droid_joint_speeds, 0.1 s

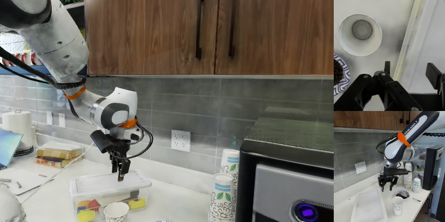R joints 4 -5 11 -141 16 141 22, 472 152 211, 4 18 -98, 34 92 18, 58. Camera -65 -410 559, 84 53 -12, 54 -84 3

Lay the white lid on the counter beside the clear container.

[0.01, 0.18, 0.02, -0.01, 0.23, 0.31, 0.00, 0.42]
